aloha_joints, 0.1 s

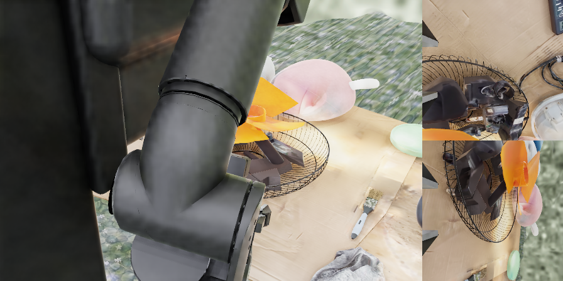R joints 56 -15 17 -97 4 -27 -11, 137 -138 106, 88 22 -41, 25 -97 1, 48. L joints 55 3 6 -134 78 34 35, 198 177 137, 54 -22 -81, 63 -54 56, 52. Camera -496 -546 756, 65 52 -55, 62 -79 0
[0.955, 0.047, 0.110, -2.340, 1.355, 0.600, 0.608, 0.49, 0.985, -0.261, 0.300, -1.697, 0.065, -0.478, -0.190, 0.45]

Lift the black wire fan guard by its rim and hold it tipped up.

[1.019, 0.010, 0.045, -2.337, 1.361, 0.537, 0.604, 0.45, 0.907, -0.226, 0.389, -1.566, 0.110, -0.534, -0.272, 0.44]
